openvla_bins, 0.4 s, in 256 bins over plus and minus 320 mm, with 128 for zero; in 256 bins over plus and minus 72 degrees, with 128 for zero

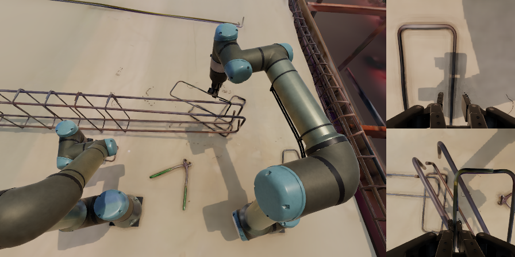R 101 -156 883, -2 50 87, -50 74 -44, 6. L -563 150 1043, -15 48 86, -12 86 -50, 30. Camera 1030, 1 -50 -86

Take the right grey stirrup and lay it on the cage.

89 154 109 128 122 118 0 128 128 128 128 128 128 87
